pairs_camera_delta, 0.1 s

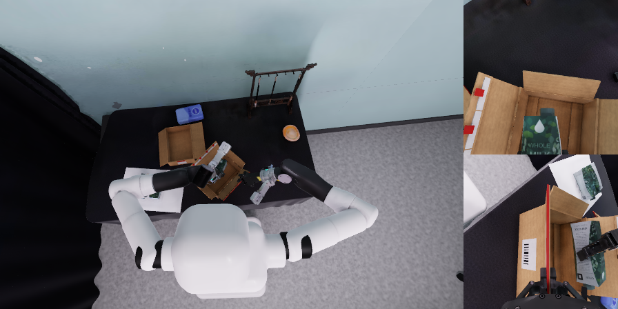R 41 132 1146, -76 23 60, -56 -70 -45, 4. L -75 78 1162, 16 -4 99, 84 52 -12, 54. Camera 1264, -1 -34 -94

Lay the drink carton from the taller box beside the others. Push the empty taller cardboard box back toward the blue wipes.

R: position x=+0 y=+0 z=+0 rotation rx=+0.1 ry=+0.0 rz=+0.0 grip=-4 | L: position x=-26 y=-31 z=-58 rotation rx=+1.4 ry=+0.3 rz=-0.3 grip=-41
